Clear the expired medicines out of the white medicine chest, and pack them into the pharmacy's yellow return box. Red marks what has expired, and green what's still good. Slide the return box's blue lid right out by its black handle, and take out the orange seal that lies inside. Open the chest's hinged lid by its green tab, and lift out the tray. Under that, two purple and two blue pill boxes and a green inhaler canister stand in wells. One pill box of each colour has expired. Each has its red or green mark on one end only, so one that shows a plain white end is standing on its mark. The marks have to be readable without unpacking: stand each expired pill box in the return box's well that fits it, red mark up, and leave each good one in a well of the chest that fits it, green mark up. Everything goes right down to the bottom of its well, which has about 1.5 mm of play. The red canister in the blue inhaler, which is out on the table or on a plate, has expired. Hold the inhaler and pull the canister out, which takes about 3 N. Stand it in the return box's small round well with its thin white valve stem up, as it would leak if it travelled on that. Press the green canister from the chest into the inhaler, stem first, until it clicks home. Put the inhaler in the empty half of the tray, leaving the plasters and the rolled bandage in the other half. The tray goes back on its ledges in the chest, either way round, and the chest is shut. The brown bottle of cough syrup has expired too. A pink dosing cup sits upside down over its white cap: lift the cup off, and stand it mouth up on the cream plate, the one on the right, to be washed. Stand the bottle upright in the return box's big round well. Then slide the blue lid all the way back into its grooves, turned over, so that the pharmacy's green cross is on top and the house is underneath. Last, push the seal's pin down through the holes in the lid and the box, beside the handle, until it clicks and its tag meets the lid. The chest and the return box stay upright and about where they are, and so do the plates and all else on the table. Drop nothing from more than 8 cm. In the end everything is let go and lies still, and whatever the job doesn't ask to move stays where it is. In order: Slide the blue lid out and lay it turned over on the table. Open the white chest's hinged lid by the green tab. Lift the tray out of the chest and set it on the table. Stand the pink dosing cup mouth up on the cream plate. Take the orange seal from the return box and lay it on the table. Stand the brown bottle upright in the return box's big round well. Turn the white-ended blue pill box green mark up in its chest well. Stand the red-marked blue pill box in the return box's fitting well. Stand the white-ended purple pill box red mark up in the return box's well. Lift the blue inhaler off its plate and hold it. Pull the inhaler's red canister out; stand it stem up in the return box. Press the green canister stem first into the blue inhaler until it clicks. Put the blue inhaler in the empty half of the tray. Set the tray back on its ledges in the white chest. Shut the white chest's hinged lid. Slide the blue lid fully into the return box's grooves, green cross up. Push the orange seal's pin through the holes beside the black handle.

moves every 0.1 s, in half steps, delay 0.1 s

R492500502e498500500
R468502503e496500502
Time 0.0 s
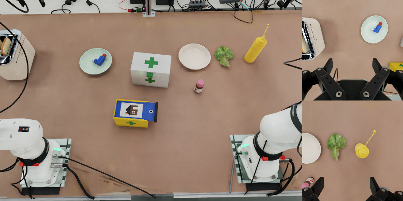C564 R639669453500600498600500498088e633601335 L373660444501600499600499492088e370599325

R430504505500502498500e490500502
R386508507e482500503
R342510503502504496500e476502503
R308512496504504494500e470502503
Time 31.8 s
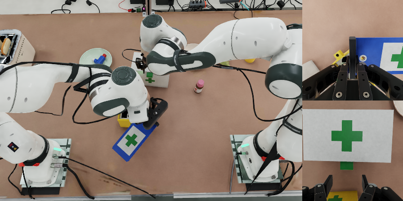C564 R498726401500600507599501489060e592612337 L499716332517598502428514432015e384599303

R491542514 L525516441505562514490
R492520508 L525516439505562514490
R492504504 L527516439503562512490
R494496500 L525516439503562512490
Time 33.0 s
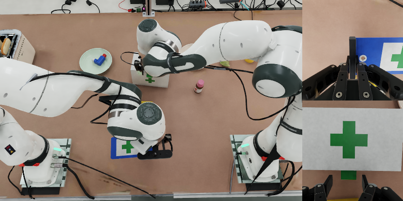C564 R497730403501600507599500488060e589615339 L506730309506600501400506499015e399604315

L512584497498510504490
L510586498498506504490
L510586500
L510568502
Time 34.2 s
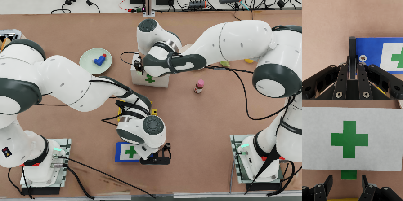C564 R497730403501600507599500489060e589615339 L507755308505600498400505501015e414614327

L506528504
L506526504
L506528504
L504530504
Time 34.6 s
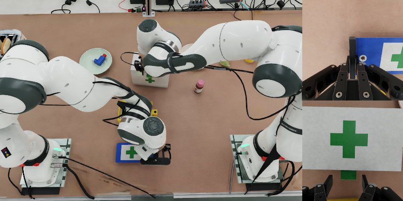C564 R497730403501600507599500489060e589615339 L507757308505600498400505501015e416615328

L504526504
L504522504
L504518504
L504514504
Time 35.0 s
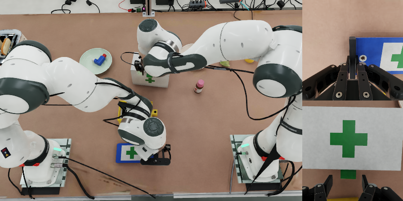C564 R497730403501600507599500489060e589615339 L507759308505600498400505501015e417616328

L504514504
L504512502
L502508500
L500504502
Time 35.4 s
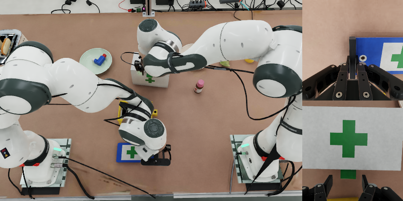C564 R497730403501600507599500489060e589615339 L507761308505600499400505502015e418617328

L500500502
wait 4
L496500502
hold
L496500502
L496500502
R500510502 L496500502502500500526
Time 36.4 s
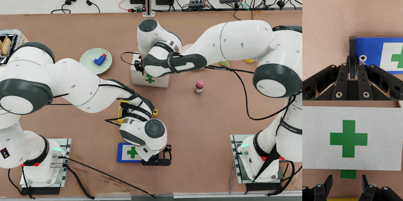C564 R497730403501600507599500489060e589615339 L508761308505600499400505502015e418617328

R502518502 L496500502502500500526
R502524502 L496498500500500500526
R500522504 L496498500500500500515
R500522504
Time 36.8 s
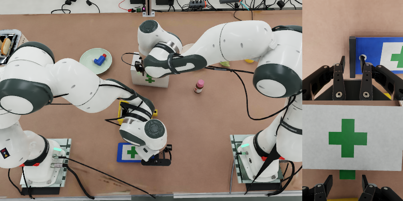C564 R497731402501600507599500489060e589615339 L508761308505600500400505502040e418617328

R498524506
R496528508
R496530510
R496526510
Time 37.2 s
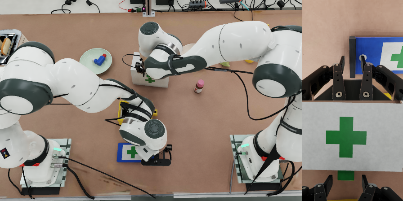C564 R498733402500600507599500489060e589615339 L508761308505600500400505502040e418617328

R496520508
R494514508
R494510506
R494510506
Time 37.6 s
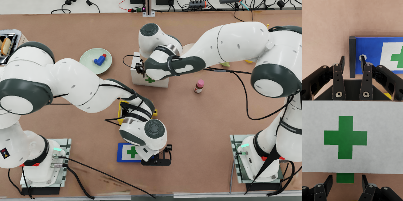C564 R498735402501600507599500489060e588616340 L507761308505600500400505502040e418617328

R494510506
R494510506
R496508506
R496504506
R494500506
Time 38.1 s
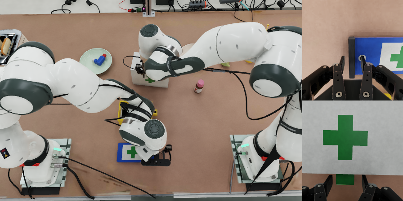C564 R498736403501600507599500489060e587616340 L507761308504600500400504502040e418617328

R494496504
R496496504
hold
hold
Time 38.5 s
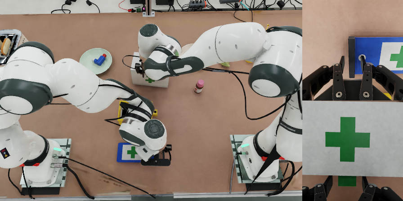C564 R497736404500600507599501489060e587616340 L507761308505600500400505502040e418617328

hold
R502500498
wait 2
R502500498
R502500498
hold
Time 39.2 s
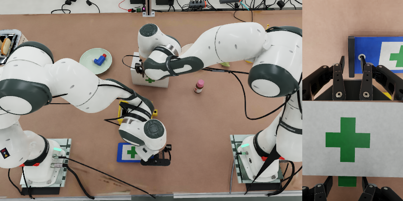C564 R497736403501600507599500489060e587617340 L507761309505600500400505502040e418617328

hold
hold
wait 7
R500500498500500500460 L502476500
R500500498500500500460 L502450500
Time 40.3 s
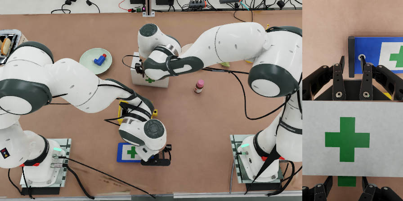C564 R497736403501600507599500489059e587617340 L507760308505600499400505502040e417616328

R500500498500500500460 L500430502502498500500
R500500500500500500460 L494418510
R500500500500500500467 L483430513504490504500
R500500500500500500467 L477444515504484504500
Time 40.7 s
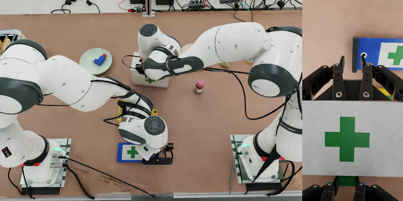C564 R497736403501600506599500489033e587617340 L509751307506600498400506498040e413613326

R500500500500500500467 L471456517504470504500
L467462519502460506500
R500484504 L465462516502450506500
R500470506502500500490 L465458516502446506500
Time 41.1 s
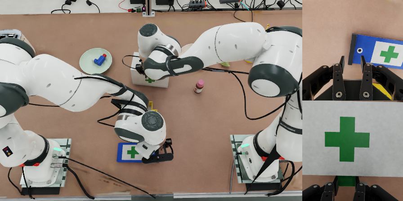C564 R497736403501600506599500489033e587616340 L506745309505600498402504481040e407609323

R502456510 L465456518502444504500
R501444514504500500490 L465454518504444504500
R501434520 L465452518504444504500
R503428524508500500490 L465452516504444504500
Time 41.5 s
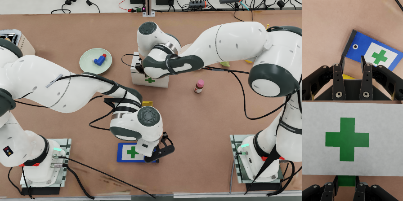C564 R497732404502600506599499488034e588616340 L501739311504600498413502451040e401605318

R503426530508500500490 L467450517502444504500
R503426532510500502490 L467452517502444504500
R504430536510500502490 L467452517502444504500
R504432540510498500490 L467452517504444504500
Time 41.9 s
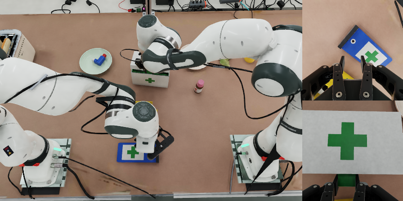C564 R498726406502600506599499488034e589615340 L497734313503600498428501431040e396602313

R504432544510498500490 L467452515504444504500
R504434548512498501490 L469450515504444504500
R506436552512498501490 L469450515502444504500
R506438554514498501490 L469448515502442504500
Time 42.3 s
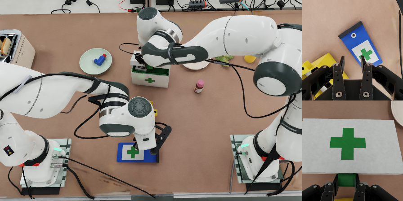C564 R498720409502600506599499488034e590614340 L493729315502600498451500413040e390600308

R505440558514498501490 L469448515502442504500
R507440562514498501490 L469448515504444504500
R507440570514498501490 L471450515504446504500
R509440574516498501490 L471450513504446502500
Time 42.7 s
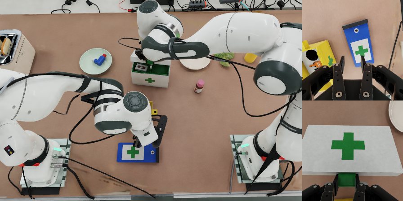C564 R498715413502600507599499488034e591614340 L489724317501600499478499402040e385599303

R509446578516498501490 L475456511502454502500
R509450578516498499490 L479460511502462502500
R508456580514498499490 L486470507502476502500
R508460580514498497490 L492476506502486502500
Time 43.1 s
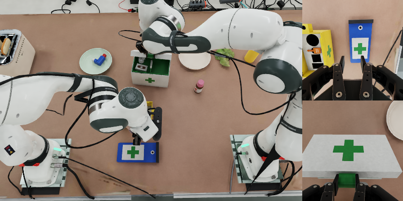C564 R499710419501600509599500488034e591614342 L486720318500600499498499400040e381599300

R508466582514498497490 L496482502502492502500
R508470582514498497490 L498484500
R508476582514498497490 L500484500
R508480582514498497490 L500484500
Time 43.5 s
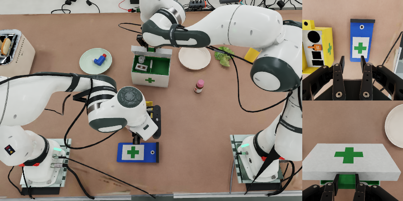C564 R500706427501599511599501488034e590616344 L486719319500600500501500400040e380598298

R508484584514498497490 L502484500
R508488584514498497490 L504486500
R508492584514498497490 L506488498
R508496582512500495490 L506494498
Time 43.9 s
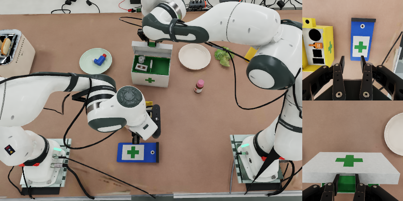C564 R501705434500599513599501488034e589618347 L485718319500600500502500400040e379598298

R508500580512500495490 L504498496
R508504580510500494490 L502502498
R509508574508500496490 L502504498
R507510568504500496490 L502504500
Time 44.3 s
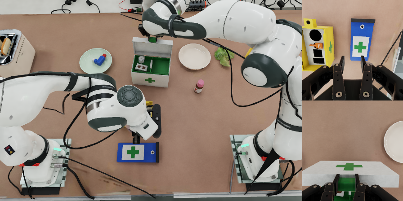C564 R502705442501599514599501488034e588621350 L486717319500600500502500400040e379598298

R506510554 L502504500
R504510546500500498490 L502504500
R504510540496500498490 L502504500
R502510536 L502504500
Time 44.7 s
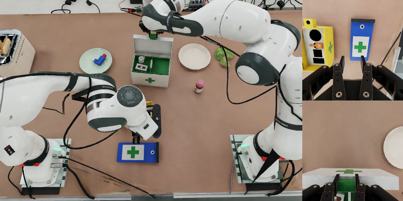C564 R502706447501599513599500488034e586625353 L486717318500600500502500400040e379598298

R502512538496500500490 L502504500
R502512536496500500490 L502504500
R502512536494500500490 L502504500
R503510532 L502504500
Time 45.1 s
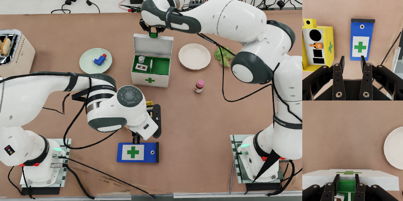C564 R503706449501600509599500488034e585628356 L486717318500600500502500400040e379598298

R503510528 L502504500
R501508524 L502504500
R501506518
R501504514
